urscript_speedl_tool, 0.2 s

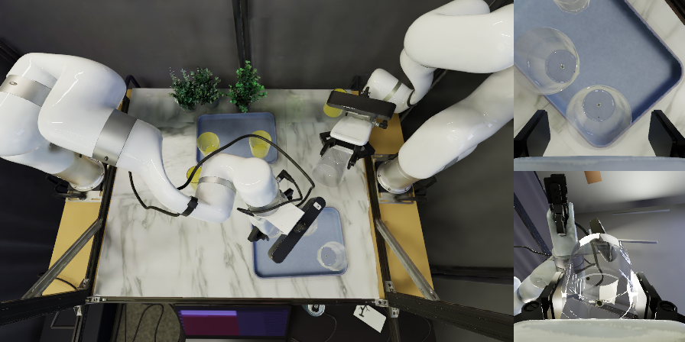R 214 639 257, -54 -25 -80, 83 -28 -48, 67. L 54 730 98, 21 96 -18, -65 0 -76, 88. Camera 872, 0 94 33, 100 0 0

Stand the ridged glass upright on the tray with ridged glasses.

speedl(in_tool([0.001, 0.001, 0.001, 0.00, -0.01, 0.01]), a=5) # right
rq_move(123) # right
speedl(in_tool([0.000, 0.000, 0.000, 0.00, 0.00, 0.00]), a=5) # left
rq_move(0) # left
